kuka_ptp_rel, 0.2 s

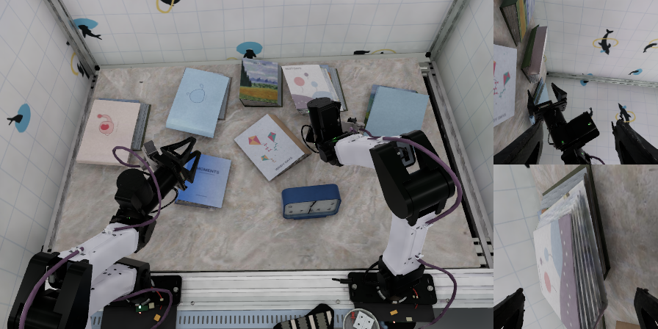R joints 25 108 55 17 23 115, 469 -175 79, 85 -7 -53, -51 20 -84, 79. L joints -15 62 10 51 23 -97, 296 162 191, 80 -60 -1, 8 8 99, 52. Camera -172 -7 943, 49 5 -87, 0 -100 -5

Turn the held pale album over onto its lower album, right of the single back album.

R: PTP_REL {A1 -0.57, A2 2.56, A3 -4.34, A4 15.35, A5 -4.86, A6 -4.33}
R: GRIP(72.6)
L: GRIP(52.7)
